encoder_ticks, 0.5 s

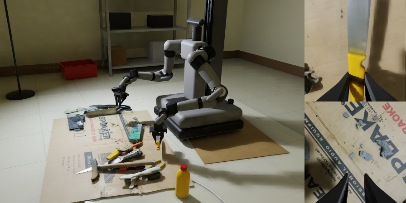R joints 5 29 -4 -121 -31 57 -67, 480 -210 150, 36 35 -87, 71 -70 1, 21. L joints 14 53 -6 -119 -52 -2 -80, 361 273 59, 0 0 -100, -94 35 0, 20. Camera 925 1694 879, -33 -88 -34, -94 35 0
2109,2373,2003,666,1697,2693,1283,21,2209,2647,1977,697,1462,2024,1141,20

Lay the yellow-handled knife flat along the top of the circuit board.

2109,2373,2003,666,1697,2693,1283,22,2139,2561,1870,698,1385,2097,1088,0
